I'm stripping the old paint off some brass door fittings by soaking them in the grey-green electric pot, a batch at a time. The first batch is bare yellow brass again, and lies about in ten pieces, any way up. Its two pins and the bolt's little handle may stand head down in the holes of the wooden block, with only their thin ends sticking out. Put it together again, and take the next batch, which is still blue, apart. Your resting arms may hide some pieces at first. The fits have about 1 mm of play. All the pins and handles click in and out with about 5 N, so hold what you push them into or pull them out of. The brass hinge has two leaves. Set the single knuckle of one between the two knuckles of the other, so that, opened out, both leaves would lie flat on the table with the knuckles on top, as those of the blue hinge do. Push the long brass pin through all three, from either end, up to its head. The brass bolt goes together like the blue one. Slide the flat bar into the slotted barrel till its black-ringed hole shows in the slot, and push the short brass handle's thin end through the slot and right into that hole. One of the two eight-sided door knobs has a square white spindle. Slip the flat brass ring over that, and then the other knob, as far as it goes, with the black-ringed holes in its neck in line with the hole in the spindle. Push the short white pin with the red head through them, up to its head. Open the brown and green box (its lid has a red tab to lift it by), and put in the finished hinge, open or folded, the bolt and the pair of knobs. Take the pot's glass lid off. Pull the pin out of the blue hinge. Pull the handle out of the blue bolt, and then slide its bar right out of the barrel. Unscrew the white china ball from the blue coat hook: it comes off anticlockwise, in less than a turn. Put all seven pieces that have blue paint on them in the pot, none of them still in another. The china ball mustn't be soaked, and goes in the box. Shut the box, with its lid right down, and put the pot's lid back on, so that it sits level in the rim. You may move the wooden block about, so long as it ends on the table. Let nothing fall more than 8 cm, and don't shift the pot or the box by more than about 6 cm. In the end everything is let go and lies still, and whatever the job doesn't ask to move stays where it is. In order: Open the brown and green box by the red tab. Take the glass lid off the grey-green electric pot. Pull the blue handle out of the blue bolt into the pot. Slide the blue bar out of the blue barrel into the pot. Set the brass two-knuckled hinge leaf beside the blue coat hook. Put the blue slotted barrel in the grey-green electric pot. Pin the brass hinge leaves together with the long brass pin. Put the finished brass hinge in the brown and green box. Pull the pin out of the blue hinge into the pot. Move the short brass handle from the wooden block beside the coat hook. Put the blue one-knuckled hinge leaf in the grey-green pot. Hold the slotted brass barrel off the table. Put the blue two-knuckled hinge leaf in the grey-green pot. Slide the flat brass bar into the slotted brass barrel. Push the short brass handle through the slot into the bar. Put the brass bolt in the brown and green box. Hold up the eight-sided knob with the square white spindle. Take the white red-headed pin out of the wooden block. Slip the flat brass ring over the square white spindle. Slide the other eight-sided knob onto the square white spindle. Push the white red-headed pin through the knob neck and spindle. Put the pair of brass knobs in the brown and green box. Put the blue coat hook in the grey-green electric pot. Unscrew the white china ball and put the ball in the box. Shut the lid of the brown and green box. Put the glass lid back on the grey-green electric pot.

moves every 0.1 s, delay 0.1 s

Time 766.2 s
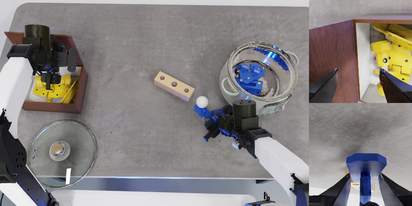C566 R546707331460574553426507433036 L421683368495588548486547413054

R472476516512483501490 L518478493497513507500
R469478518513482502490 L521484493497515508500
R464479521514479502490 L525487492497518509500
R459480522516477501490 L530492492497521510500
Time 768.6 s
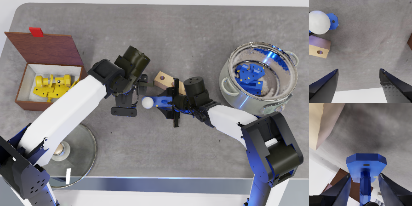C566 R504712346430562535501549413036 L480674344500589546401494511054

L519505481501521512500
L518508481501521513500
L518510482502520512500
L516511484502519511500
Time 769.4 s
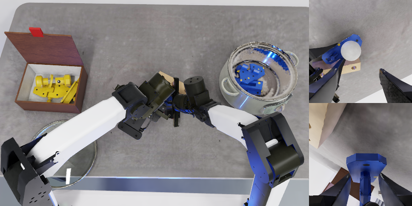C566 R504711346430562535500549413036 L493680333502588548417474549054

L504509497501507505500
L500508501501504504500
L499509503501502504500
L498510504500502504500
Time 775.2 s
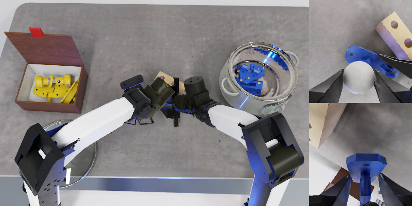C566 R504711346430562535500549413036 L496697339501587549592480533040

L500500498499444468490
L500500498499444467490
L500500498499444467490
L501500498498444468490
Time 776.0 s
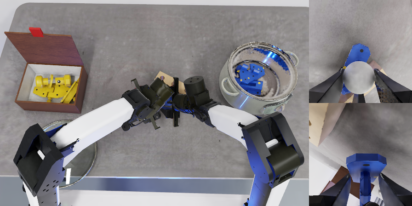C566 R503710346429561534501550413036 L495696339501588548454458578040

R502502501 L501485490500496497490
R504503503 L503482490
R503503502 L502487494
R503503502 L502492497
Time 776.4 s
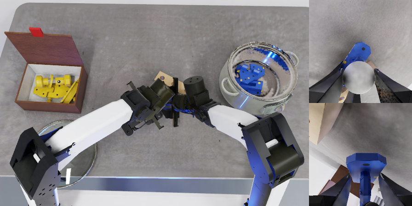C566 R503710346429561534501550413036 L495693337502588548446461574040

R501502500 L500496499
L500496499
L500496499
L500497499
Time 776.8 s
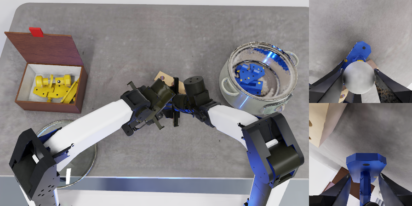C566 R503711346429562535500550413036 L495692336502588547446461574040

L500497500
L499498500
L499498500
hold
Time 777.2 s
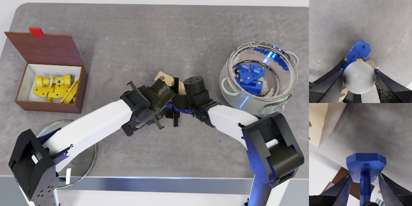C566 R504711346429562535500550413036 L495691336503588548446461574040

hold
hold
L493494505499499501490
L487487509497498502490
R499488502 L476490515495496502490
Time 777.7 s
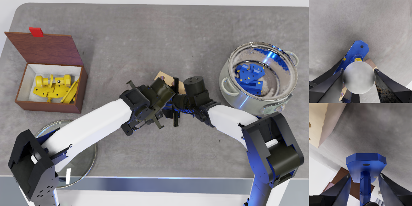C566 R504711346429562535500549413036 L494689337502588548445461574040

R498477505 L468498517493496503490
R497472505 L470504514493497504490
R498467504 L471504513493498503490
R499465501 L470505512492498502490
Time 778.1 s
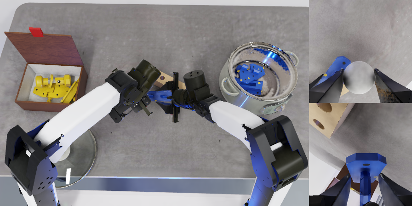C566 R503705348429562535500550413036 L484687344496590544441463571040

R498460501 L466506514492497502490
R498472501 L477505509494499501490
R500474498 L477506507494499501490
R502470496 L474505507493499500490
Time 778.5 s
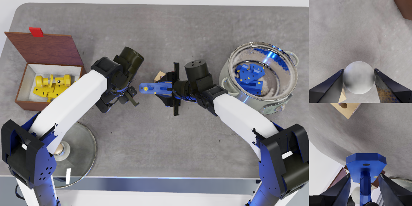C566 R502692349429562535500549413036 L472687349492593536438467571040

R502459497 L465506510492497500490
R501470498 L474505506494498501490
R506479500499502499490 L476505504494498500490
R511481503498504498490 L473504503493498499490
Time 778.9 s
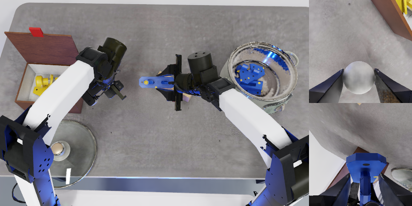C566 R503681349429561535500550413036 L462688353490595530435471570040

R514475506499506498490 L463505506492496499490
R509481505500504499490 L473504503494498500490
R514489509498506499490 L476505500494498499490
R521494515497509498490 L473504500493498497490
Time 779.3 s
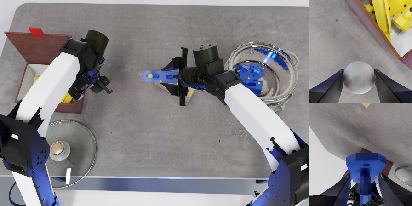C566 R507674350433564538496548412036 L450689355489597523431476568040

R526493521497512497490 L463504501492496497490
R518497515497509497490 L473504500494498499490
R518498513497509498490 L476504497494498498490
R523499516496510498490 L473503496494498496490
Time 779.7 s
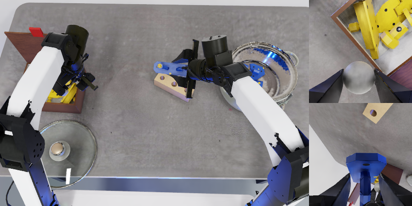C566 R515673356440567543487545412036 L438689356490598516427482566040

R530498521496513497490 L463503496493496496490
R521499515497510497490 L473503497494497498490
R521499512497509498490 L476504495494498497490
R526498514496511498490 L474504493494497495490
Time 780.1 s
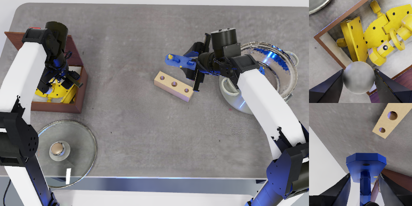C566 R524672362448571548477542412036 L427689356492599510423488563040

R534498518496514497490 L463503492494495495490
R523499512497509497490 L475503494495497497490
R522500509497509498490 L483507493496499496490
R528499511496511498490 L484512493496499495490
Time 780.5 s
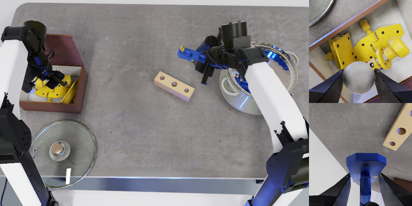C566 R533672367457574551467539414036 L415689354496600505419494559040

R536498514496514497490 L478515492496497495490
R539499513496515496490 L481523494496497497490
R538499510495514497490 L491529496497499498490
R537499509495514497490 L498532499
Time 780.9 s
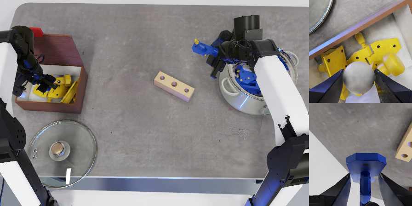C566 R546671372468578554454537419036 L408695352499600501417499555040

R539499508495514497490 L499530500
R540499506495514497490 L499528500
R539499505496514497490 L500526500
R539500502496515497490 L500521500
